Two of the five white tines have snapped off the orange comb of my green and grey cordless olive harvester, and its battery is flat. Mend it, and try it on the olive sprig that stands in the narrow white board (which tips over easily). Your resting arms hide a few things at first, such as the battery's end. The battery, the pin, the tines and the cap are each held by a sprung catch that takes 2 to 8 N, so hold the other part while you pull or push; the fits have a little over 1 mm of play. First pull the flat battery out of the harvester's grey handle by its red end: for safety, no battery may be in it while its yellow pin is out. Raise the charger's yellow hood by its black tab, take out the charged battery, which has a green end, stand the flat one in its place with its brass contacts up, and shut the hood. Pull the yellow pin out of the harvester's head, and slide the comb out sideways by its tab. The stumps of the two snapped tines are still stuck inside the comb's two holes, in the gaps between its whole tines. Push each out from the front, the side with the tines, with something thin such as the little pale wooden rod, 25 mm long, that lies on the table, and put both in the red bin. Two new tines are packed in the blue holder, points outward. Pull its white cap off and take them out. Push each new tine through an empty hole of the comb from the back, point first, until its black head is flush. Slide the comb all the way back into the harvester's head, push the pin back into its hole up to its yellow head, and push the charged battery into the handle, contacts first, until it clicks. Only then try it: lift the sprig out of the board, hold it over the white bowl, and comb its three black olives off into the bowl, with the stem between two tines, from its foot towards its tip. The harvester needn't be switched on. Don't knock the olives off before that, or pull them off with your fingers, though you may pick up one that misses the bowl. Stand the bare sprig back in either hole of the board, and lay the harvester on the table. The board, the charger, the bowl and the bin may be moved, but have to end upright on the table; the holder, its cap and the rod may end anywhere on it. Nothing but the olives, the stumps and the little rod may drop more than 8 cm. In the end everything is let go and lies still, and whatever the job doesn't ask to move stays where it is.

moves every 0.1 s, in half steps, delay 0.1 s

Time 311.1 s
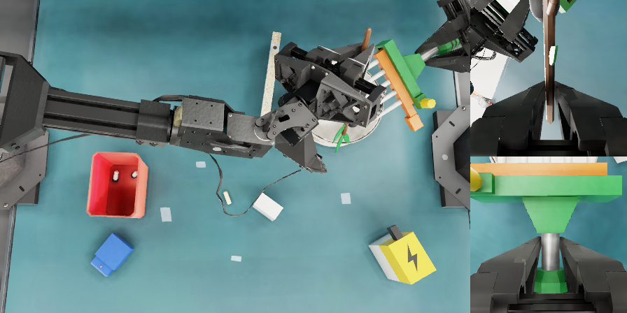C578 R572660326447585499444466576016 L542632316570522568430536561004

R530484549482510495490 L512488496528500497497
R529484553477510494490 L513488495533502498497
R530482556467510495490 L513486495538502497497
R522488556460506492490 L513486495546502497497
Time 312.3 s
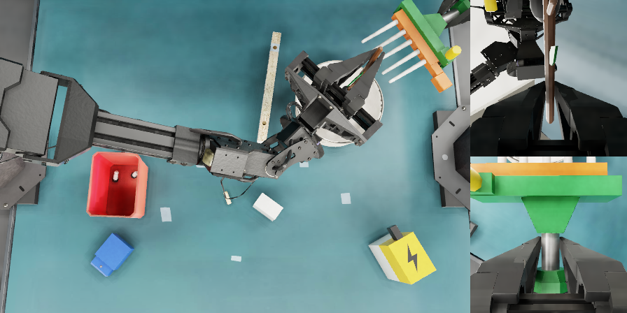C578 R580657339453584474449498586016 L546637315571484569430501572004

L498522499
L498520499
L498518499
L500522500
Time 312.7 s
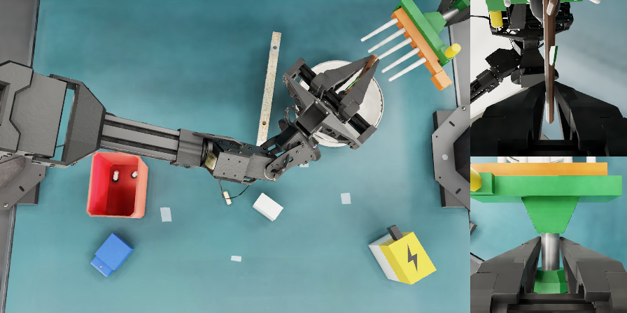C578 R580657340453584474449498586016 L546641315571484569430500572004

L500518500
L500518500
L500518500
L498514499
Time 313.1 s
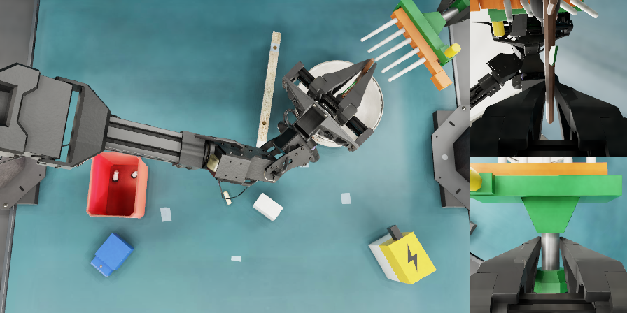C578 R580657340453584474449498586016 L546644315571484569430500572004

L498510499
hold
hold
hold
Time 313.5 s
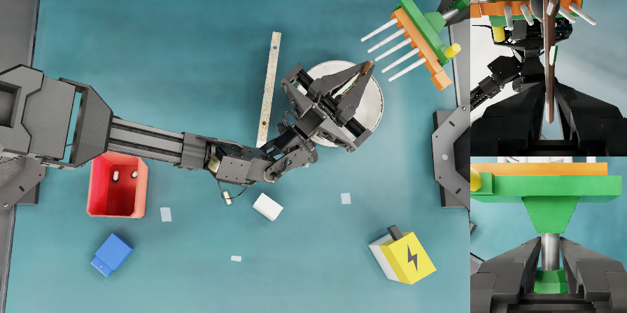C578 R580657340453584474449498586016 L546645315571484569430500572004

hold
hold
hold
hold
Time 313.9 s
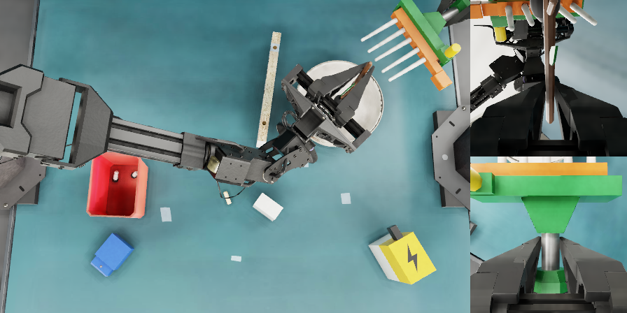C578 R580657340453584474449498586016 L546645314571483568431499572004

R490498491
R478496483
R470496473498500499490
R468498469
R467504466
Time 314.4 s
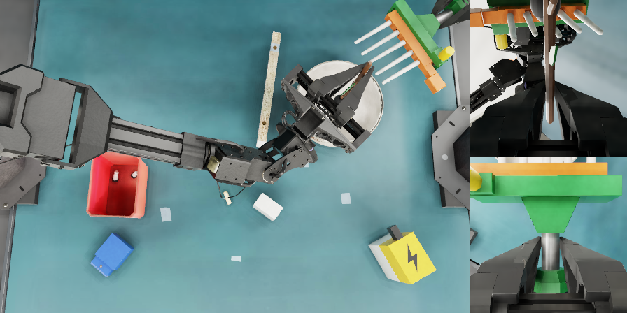C578 R575656337453584473449499586016 L546645314571483568431499572004

R465506467
R462508470
R461510471
R464514471
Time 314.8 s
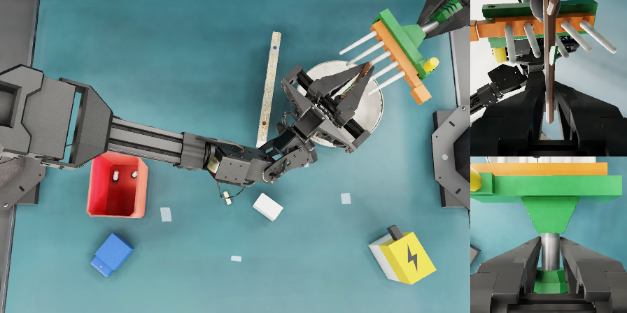C578 R568656332453584473449499586016 L546645314571483568431499572004

R466514472
R474520478
R481526482
R492528490 L501492503
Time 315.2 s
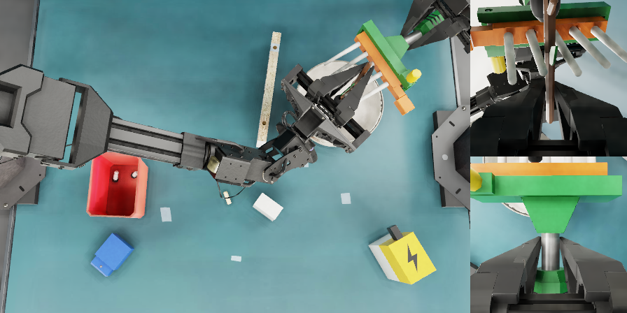C578 R563659329453584473448498586016 L546645314571483568431499572004

R498526492 L500484500
R502526494 L500476500
R502526494 L500468500
R502526494 L500460500
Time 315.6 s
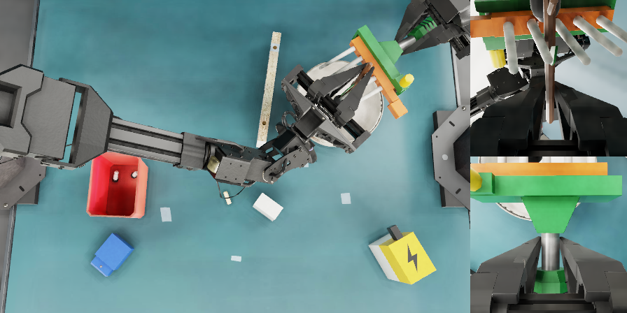C578 R563662329453584474449499586016 L546646314572484568431498572004

R502526494 L499450502
R502526494 L500446500
R502526494 L499444502
R502526494 L499438502499500494497
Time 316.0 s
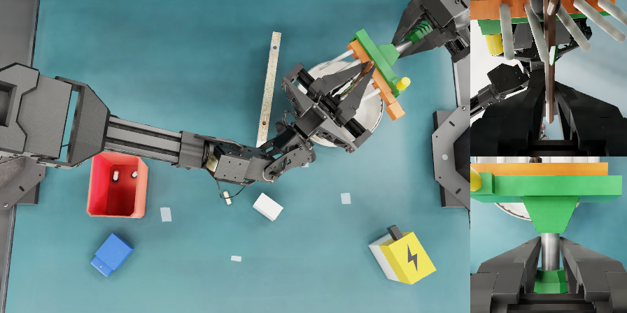C578 R563665329453584473449499586016 L546644314572486568431497572004

R502524494 L500434500498500492497
R502524494 L499436497498500492497
R503526492 L500436500498500492497
R503520492 L500434500499500494497
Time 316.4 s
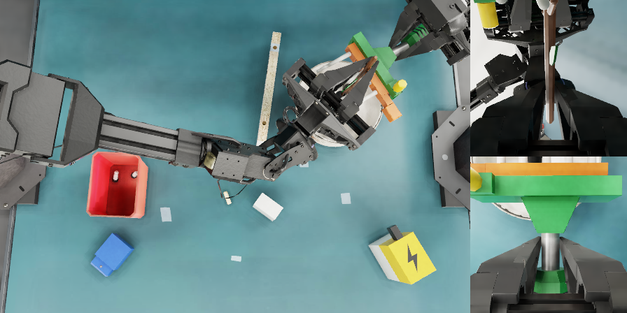C578 R562668329453584474449498586016 L546640314571486568431497572004

R504514493 L499430502500500493497
R503508492 L499424502500500493497
R503508492 L498416499498500492497
R504508493 L498414499498500492497
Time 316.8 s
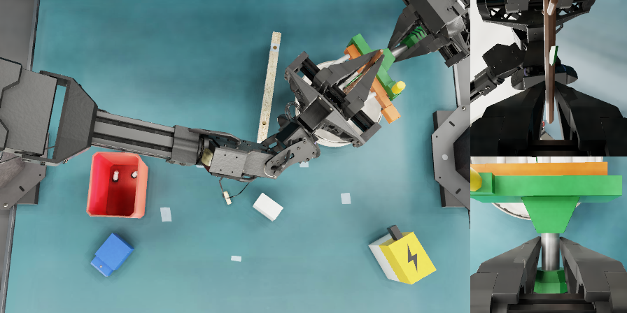C578 R562669329453584474449498586016 L546634314571486568430496572004

R503508492 L497416501498500492497
R503508495 L497424501498500492497
R501504498 L497440501497500493497
L497446501497500493497
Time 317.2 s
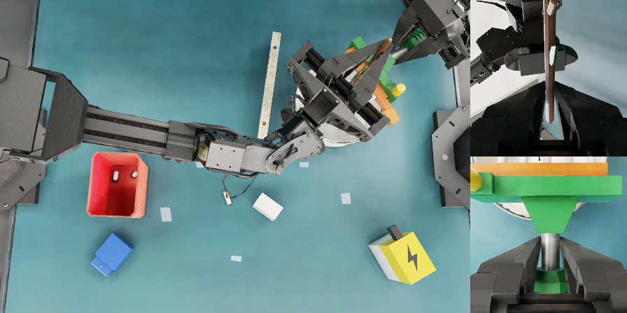C578 R563670328453584473449499586016 L546627315571485569430497572004

L498448499499500494497
L498444499500502493497
L498444499500502493497
L497444501500502493497
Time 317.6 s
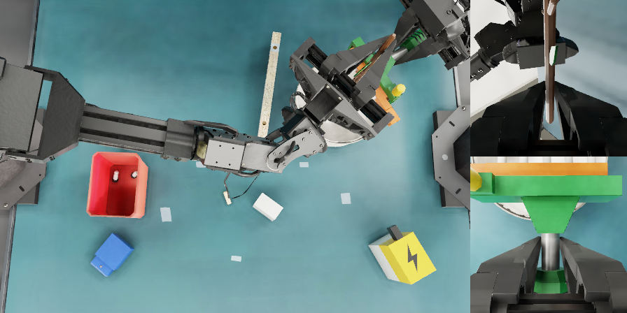C578 R563670328453584473449499586016 L547625314571485569430497572004

L497444498500500493497
L496450499498500492497
L496456499497500493497
L497462501499500494497
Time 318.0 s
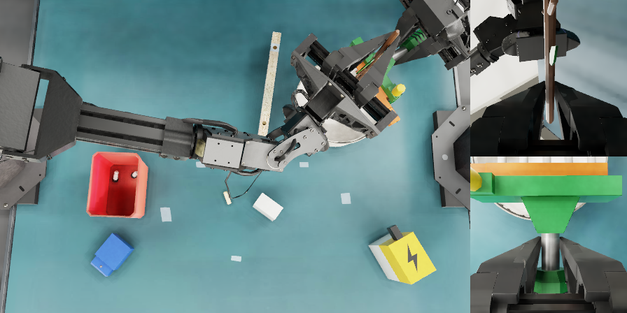C578 R563670328453584473449499586016 L547623315571485569430497572004

L497460501500500493497
L496460499500500493497
L496462499500502493497
L496468499
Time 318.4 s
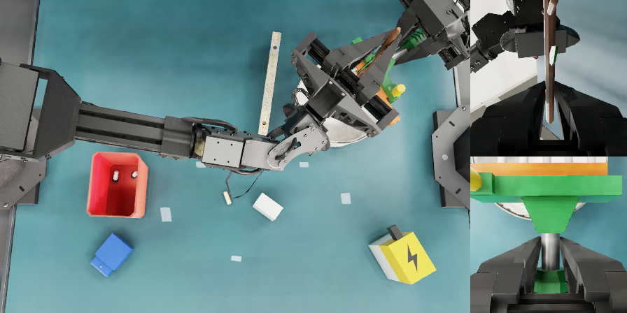C578 R563670328453584473449499586016 L546620315571484569430498572004

L498480499
L501494498
hold
hold
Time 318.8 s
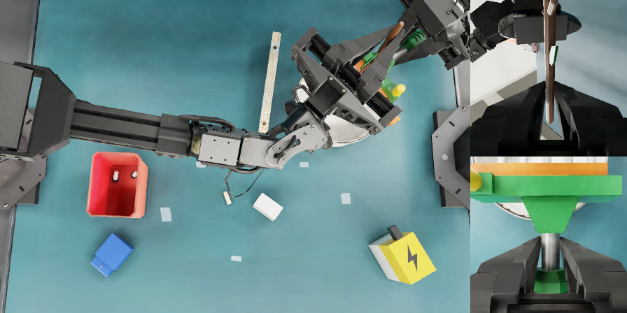C578 R563670328453584473449499586016 L546618314571483568431499572004

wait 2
R500504514489512498490 L496504502483502496497
R500506529477524499490 L493510503467504492497
R499506545471534500490 L490514500456504490497
R495502554470536501490 L490520500456504490497
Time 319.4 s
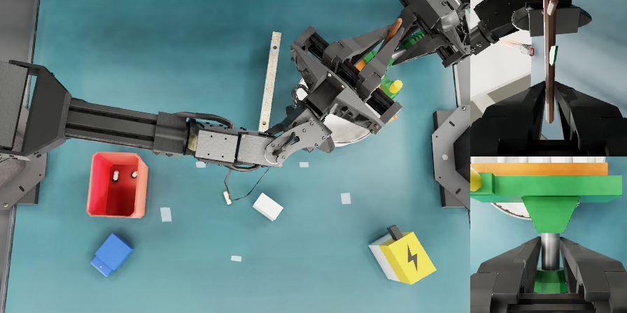C578 R563672331451581468458510590016 L545618315572490569432513572004

R491500557470534501490 L489524498456504490497
R488498557469532503490 L487530498455506491497
R482500555468532505490 L485534497454506493497
R477502552466532504490 L483534496452504492497
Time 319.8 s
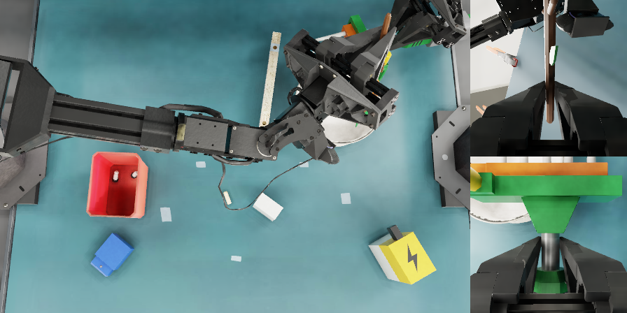C578 R562673339443574463477529593016 L543620315573502568436537567004

R469504542470532501490 L482538495452504492497
R463508533473534501490 L480542494452504492497
R467518538494534498490 L479544495454504493497
R474524550512534493490 L477546499453502495497
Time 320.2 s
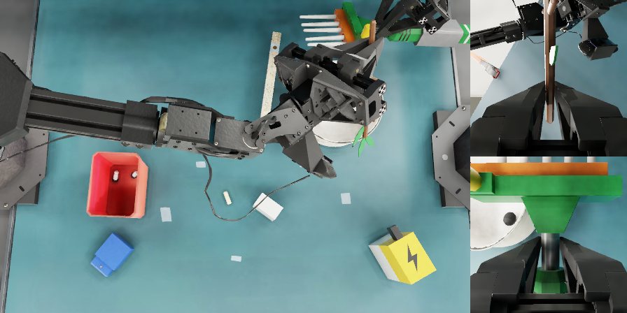C578 R557677346436568465497543590016 L540624313576515563442559556004

R473526561527528492490 L475550498455502496497
R474530567534522489490 L475550498455502496497
R480518544524512492490 L482544498468500498497
R478522540528508490490 L481546499467500499497
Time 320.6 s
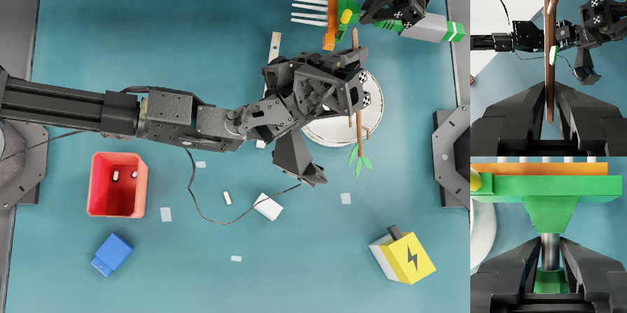C578 R554682357436576487513528595016 L537628312578526557446573541004

R473528544535508487490 L476550496461500498497
R474542531540506481490 L472556495453502495497
R481552511539506478490 L471558493451502494497
R489546498524502485490 L470560494452500496497
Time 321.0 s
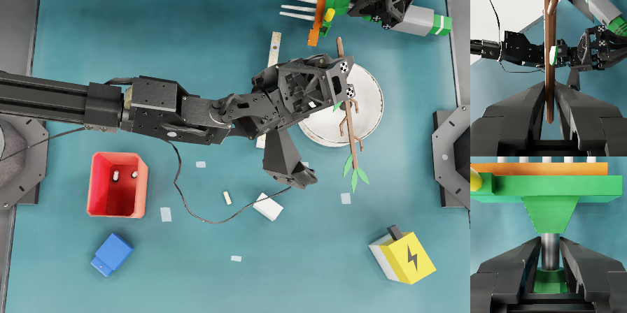C578 R551689364444583507520505598016 L533634311580535548450584522004

R494532498512500493490 L471562493452500496497
R499524502 L473562494450500495497
R500524500 L473562494450500495497
R501514498 L473562494451500498497
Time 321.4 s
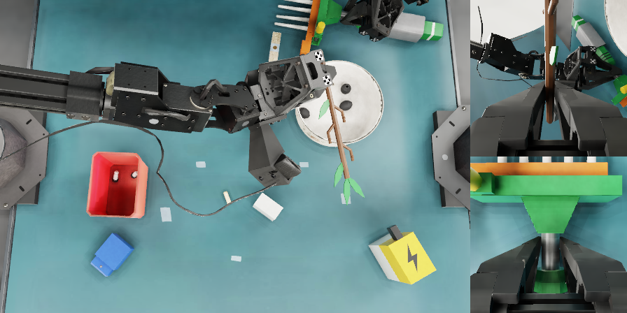C578 R550695364447584510520501598016 L528640309583543537455589499004

R501504498 L474558492452500496497
L476558493450500495497
L477558492450500495497
L478554493451500498497
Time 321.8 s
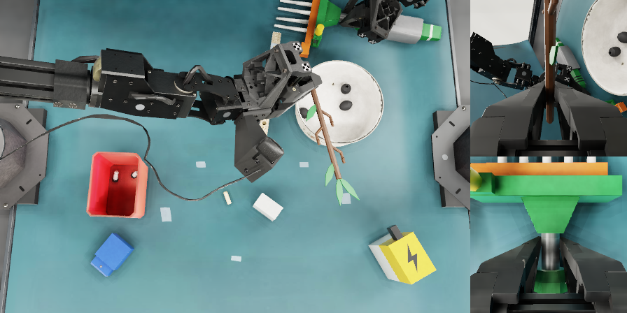C578 R550696364446584510520501598016 L525646307585546524460588474004

L480554494451500498497
L481550492449500497497
L480550494449500497497
L480546494449502497497
